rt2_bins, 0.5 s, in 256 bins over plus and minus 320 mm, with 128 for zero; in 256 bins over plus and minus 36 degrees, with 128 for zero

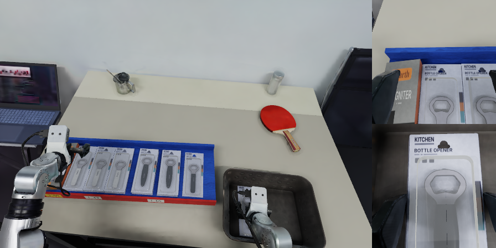R 304 -248 14, 64 -1 -76, -1 -100 0, 68. L 382 338 169, 81 8 -58, 6 -100 -7, 79. Camera 23 -37 774, 63 4 -78, 9 -100 3

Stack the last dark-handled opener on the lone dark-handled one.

0 128 128 139 128 131 128 55 128 128 128 128 128 128 0
